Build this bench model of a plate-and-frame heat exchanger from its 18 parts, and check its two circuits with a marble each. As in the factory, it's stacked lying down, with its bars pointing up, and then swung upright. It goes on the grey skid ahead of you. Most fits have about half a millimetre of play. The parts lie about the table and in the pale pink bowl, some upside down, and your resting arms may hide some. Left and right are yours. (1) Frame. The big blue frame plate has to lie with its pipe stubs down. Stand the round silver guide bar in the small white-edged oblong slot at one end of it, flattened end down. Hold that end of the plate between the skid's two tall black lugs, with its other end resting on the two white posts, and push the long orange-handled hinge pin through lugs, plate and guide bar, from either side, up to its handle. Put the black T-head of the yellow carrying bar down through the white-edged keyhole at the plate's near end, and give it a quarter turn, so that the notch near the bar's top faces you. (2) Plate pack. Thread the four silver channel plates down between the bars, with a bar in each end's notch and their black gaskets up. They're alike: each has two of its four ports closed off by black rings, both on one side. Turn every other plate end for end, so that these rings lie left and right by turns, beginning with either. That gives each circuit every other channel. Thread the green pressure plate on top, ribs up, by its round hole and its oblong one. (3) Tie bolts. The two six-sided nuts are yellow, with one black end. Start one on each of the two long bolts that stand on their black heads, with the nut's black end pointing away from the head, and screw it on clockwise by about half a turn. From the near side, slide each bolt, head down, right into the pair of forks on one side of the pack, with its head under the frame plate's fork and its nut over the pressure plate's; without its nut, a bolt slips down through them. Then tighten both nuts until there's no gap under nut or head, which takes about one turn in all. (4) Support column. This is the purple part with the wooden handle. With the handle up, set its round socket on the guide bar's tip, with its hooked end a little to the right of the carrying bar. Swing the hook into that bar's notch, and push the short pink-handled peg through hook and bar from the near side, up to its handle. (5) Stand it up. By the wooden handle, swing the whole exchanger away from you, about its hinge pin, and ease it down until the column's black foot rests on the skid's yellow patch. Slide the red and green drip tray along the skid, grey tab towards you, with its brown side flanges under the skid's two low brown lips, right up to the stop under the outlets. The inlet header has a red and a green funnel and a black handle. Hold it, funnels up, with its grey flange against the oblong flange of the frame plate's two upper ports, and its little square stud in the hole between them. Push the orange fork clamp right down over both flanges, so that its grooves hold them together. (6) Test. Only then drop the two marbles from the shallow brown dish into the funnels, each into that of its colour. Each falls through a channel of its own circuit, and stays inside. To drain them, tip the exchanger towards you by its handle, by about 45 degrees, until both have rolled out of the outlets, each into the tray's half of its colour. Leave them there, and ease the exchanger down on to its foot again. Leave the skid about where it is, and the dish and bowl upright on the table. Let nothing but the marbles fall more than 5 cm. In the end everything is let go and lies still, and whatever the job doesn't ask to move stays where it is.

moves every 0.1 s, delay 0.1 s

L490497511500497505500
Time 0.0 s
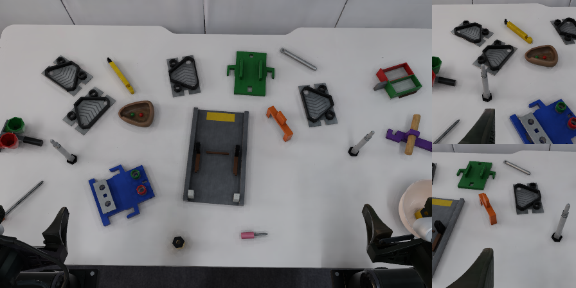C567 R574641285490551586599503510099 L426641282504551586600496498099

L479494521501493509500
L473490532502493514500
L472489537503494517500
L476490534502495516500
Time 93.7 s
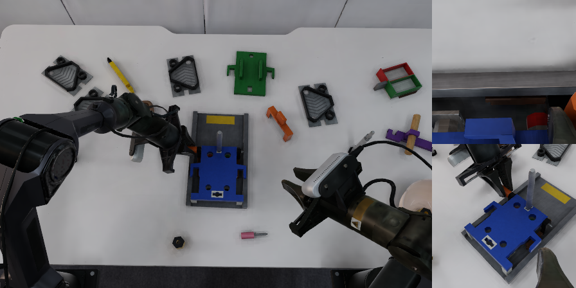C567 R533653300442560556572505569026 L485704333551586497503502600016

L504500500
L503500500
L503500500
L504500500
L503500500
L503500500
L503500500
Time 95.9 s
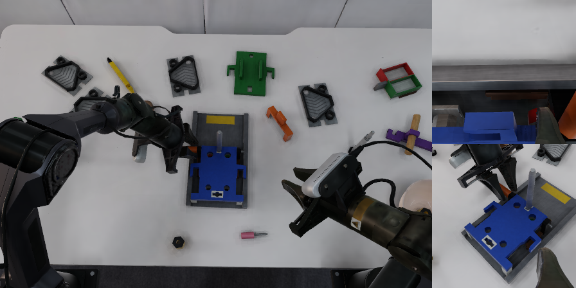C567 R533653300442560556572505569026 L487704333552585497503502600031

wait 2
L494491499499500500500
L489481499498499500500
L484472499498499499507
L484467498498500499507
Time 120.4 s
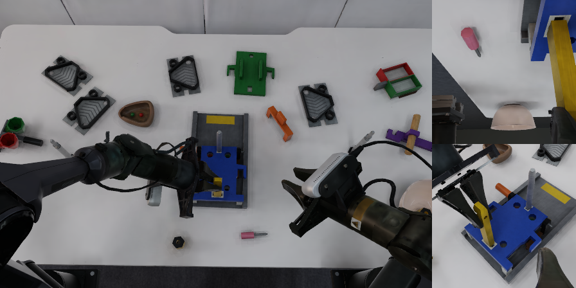C567 R533653300442560556572505569026 L502683304571570496504502600012

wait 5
L500502500500500501516
L499502500500500501516
L499501500500500500513
L498498504
L497498504
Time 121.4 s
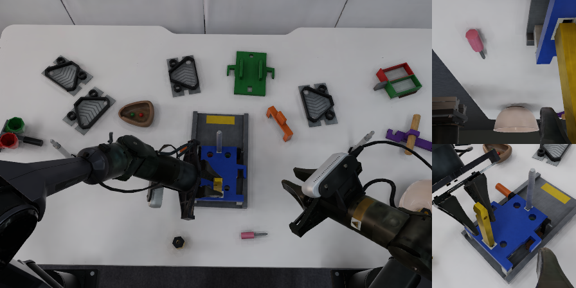C567 R533653300442560556572505569026 L502684303571570494505503600027

L498498503
L498498502
L499498502
L499498501
hold
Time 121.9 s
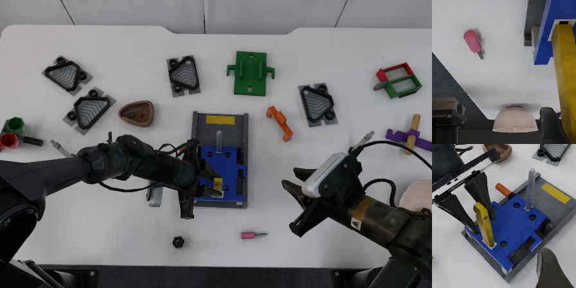C567 R533653300442560556572505569026 L502684304571570495504503600027

hold
hold
hold
hold
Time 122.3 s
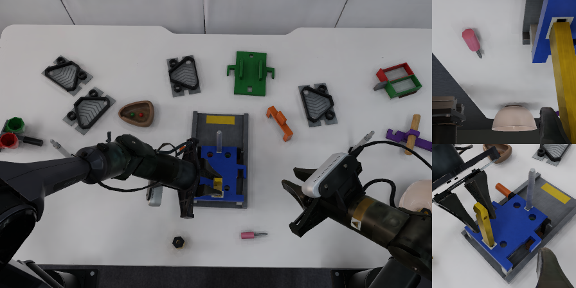C567 R533653300442560556572505569026 L502684304571570495504502600027

hold
R500500501500500500518 L492493501
R500500501500500500518 L484485502
R500499500500500500509 L478479501
L476477498
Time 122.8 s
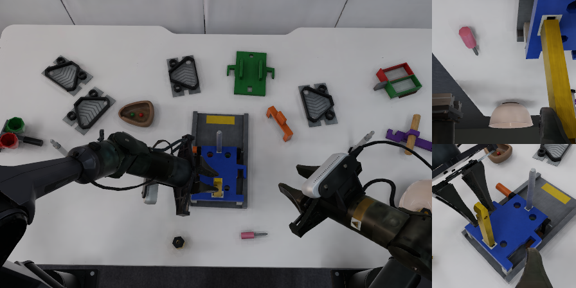C567 R533653300442560556572504570043 L498680306572569497503501600027

L472477494502504502500
L467478492506507504500
L468483489511511507500
L470488488514513509500
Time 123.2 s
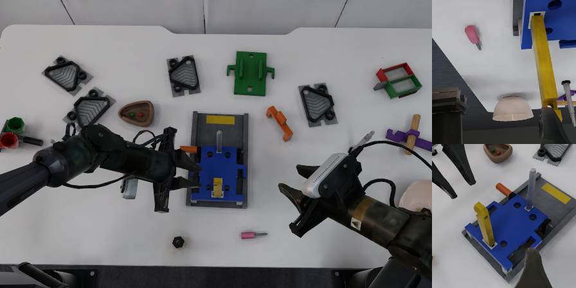C567 R533653300442560556572504570043 L488671305570571499508494599027

L474493489517514509500
L476496492518514509500
R492500501492502499500 L479498493518515509500
R485501502484504499500 L480499494518515510500
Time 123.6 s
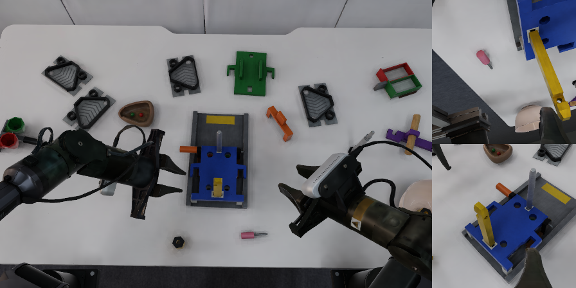C567 R533653300442560555572506569043 L481668301564577502524477594027

R479502503479506498500 L481499495519515510500
R477506503477508496500 L481499496519515509500
R476508502477510495500 L482499498520515509500
R476509502477511493500 L484498499520515509500
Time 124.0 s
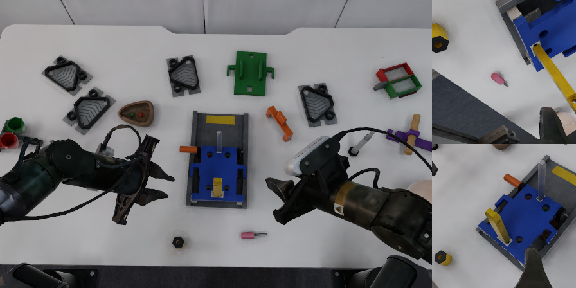C567 R526653301448573544578519560043 L475667299558581508541463583027

R476510503479513491500 L484498501520514509500
R476512502480514490500 L485498501520514509500
R476515502482516489500 L485498501520515510500
R477514502484517489500 L486497502520515510500
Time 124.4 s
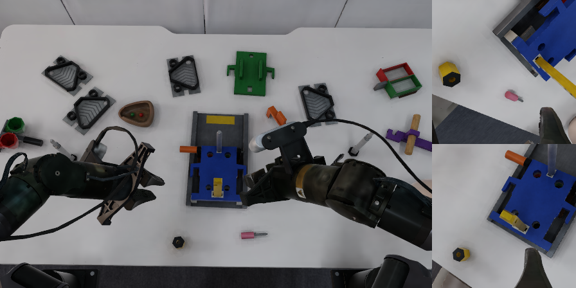C567 R517656302462587532588523542043 L470666298552584516556452567027

R476516501487518488500 L486496503520515510500
R477517500488518487500 L487496503521515510500
R477520499491520486500 L487495504521515510500
R478521499493520485500 L488495504521515510500
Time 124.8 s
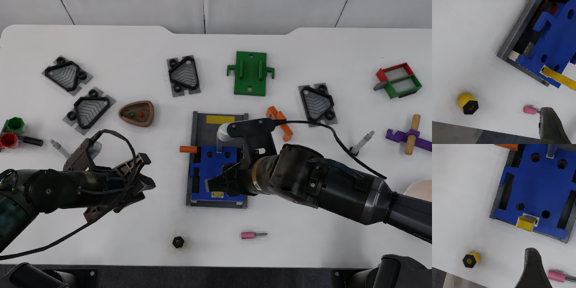C567 R508661303479594526596516521043 L466665298547584525571446546027

R479525499495521485500 L488494505521515510500
R481528499497521485500 L489493505520515510500
R488533502499515490500 L489492506520515511500
R495535506500508494500 L489492506521515511500
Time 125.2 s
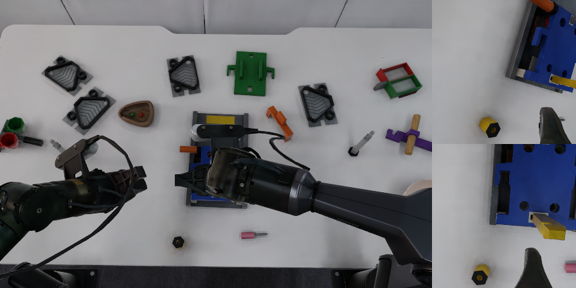C567 R500669302497597524600503499043 L462663298544583535581447524027

R500525506501503497500 L490492506521514511500
R501515504 L490491506521514511500
R502509502 L491490507521514510500
R503507502 L490489507521514511500
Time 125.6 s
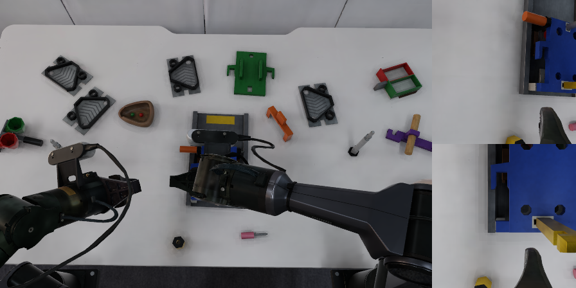C567 R500674303499597525600502497043 L458661298541580545589454500027

R503507501 L491488507521513511500
R504507501 L490487507521513511500
R503505501 L491487507521513512500
R502503501 L491487506521513512500
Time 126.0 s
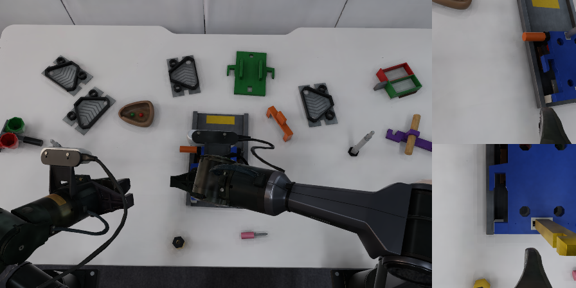C567 R500675303500597525600501497043 L455659299540574554592467478027

L491487507520511511500
L492487506519510511500
L494487506516508509500
L494489506514506508500
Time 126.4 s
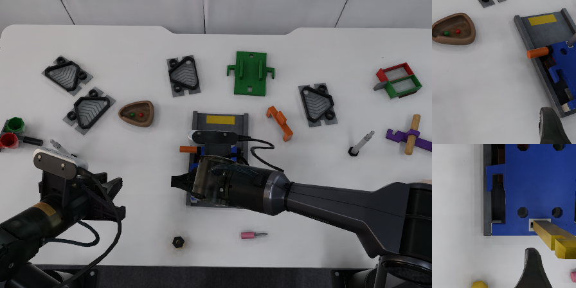C567 R500675304500597525600500497043 L451655300538567564592483464027

L495489505514506507500
L495489505514506507500
L496489504512506507500
L499491504509504504500
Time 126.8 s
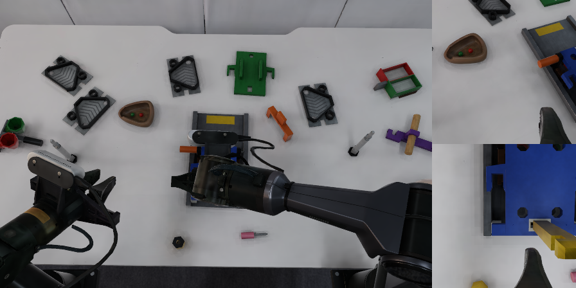C567 R500675304500597525600500497043 L449653300537562569590494457027

L500493504506502502500
L501495504504501501500
L502495504503501500500
L502495503
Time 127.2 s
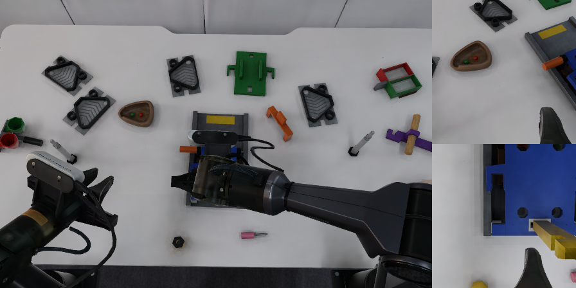C567 R500675304500597525600500497043 L449653300536561570590498456027

L502495503
L502496503
L501497502
L501498501
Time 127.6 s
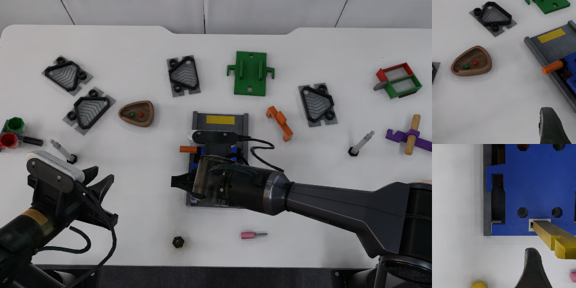C567 R500675304500597525600500497043 L449652301537559571589498455027

hold
hold
hold
R501507501
R502513502500500499500
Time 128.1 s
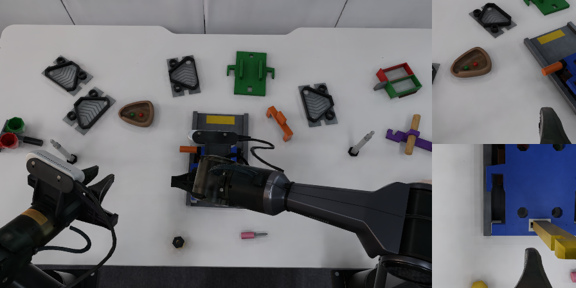C567 R501676304500597525600500497043 L449652301537559571589498455027

R501512502
R500511503
R500510503
R500510503
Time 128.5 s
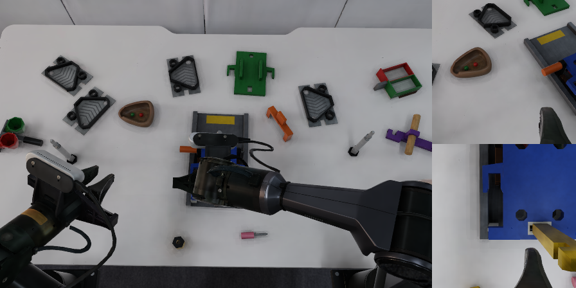C567 R501680304501597525600499497043 L449652301537559571589498455027

R500507502
R499506502
R500506502
R500508502
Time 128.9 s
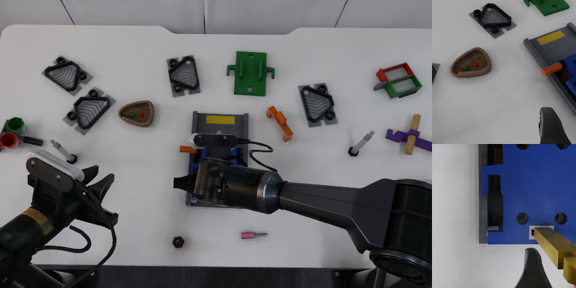C567 R501682305501597525600500497043 L449652301537559571589498455027

R500508502
R500505502
R500502501
hold
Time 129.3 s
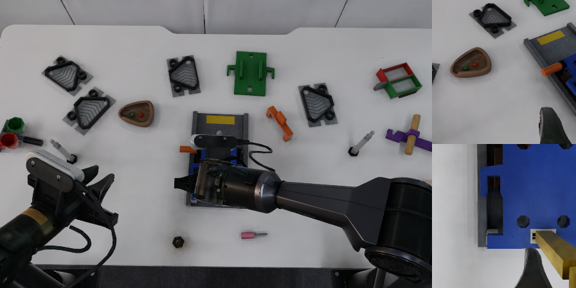C567 R501684306501597525600500497043 L449652301537559571589498455027

hold
R500500500500500500460
R500500500500500500460
R500500500500500500472
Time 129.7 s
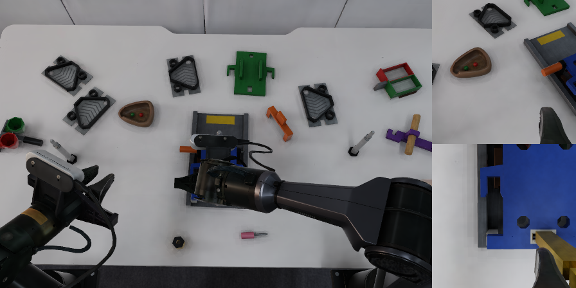C567 R501684306501597525600499497018 L449652301537559571589498455027

R500500500500500500483
R500500500500500500483
R500500500500500500483
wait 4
R499501500500492500490
R499502500500485499490
R499502499500478499490
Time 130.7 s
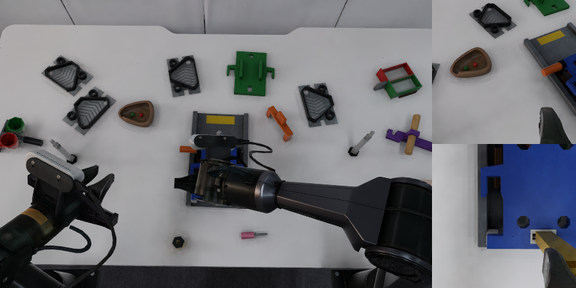C567 R501684306500597525600499502018 L449652301537559571589498455027

R499502499500476500490
R499502499500475500490
R499502499500475500490
R499502499500475500490
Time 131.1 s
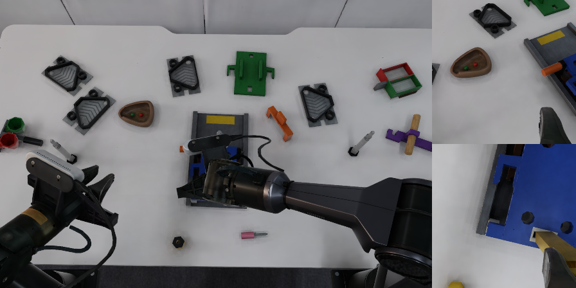C567 R501684305494597524596499528018 L449652301537559571589498455027

R499502499500476500490
R499502499500476500490
R499502499500475500490
R498501499500475500490
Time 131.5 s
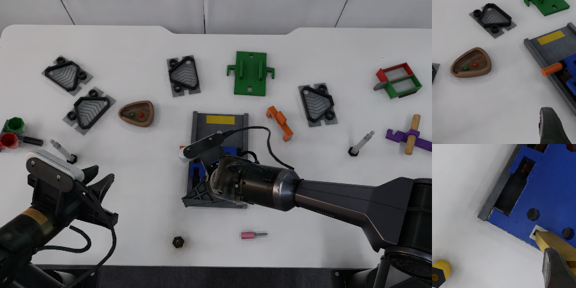C567 R501684305488597522586499552018 L449652301537559571589498455027

R498502499500475500490
R499502499500475500490
R499501499500475501490
R498501499500475501490
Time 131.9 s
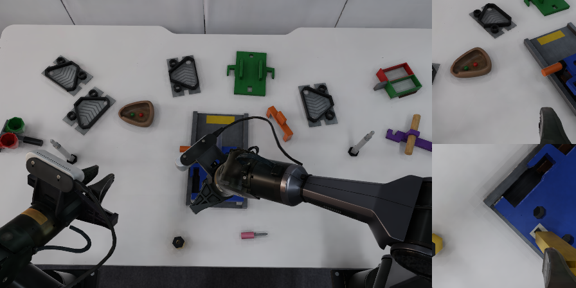C567 R500684305483597517569499572018 L449652301537559571589498455027

R498501499500475500490
R498501498501475500490
R499502498501475500490
R499502498500476501490
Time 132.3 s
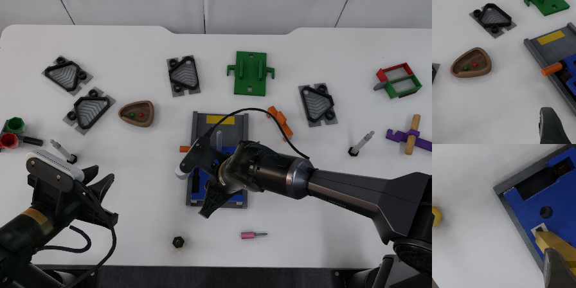C567 R500684304479597512548499588018 L449652301537559571589498455027

R499501499500476501490
R499501499500475501490
R498501498501475500490
R498501498501475500490
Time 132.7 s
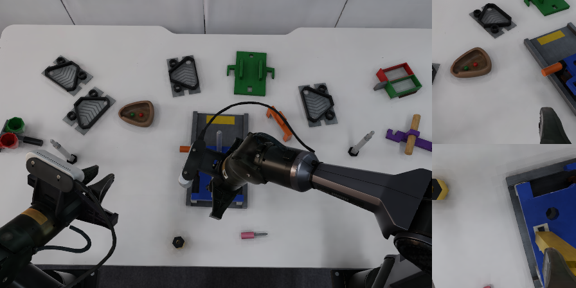C567 R501684304476597506523499597018 L449652301537559571589498455027

R498501499500475500490
R498501500500483500490
R498501500499490500490
R498501499499496500490
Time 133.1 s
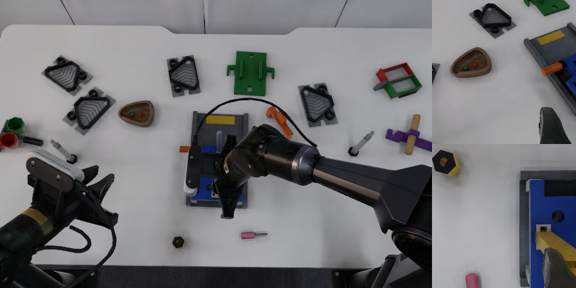C567 R501684304475597502503499600018 L449652301537559571589498455027

R498501500
R498501500
R498501500
R498501500
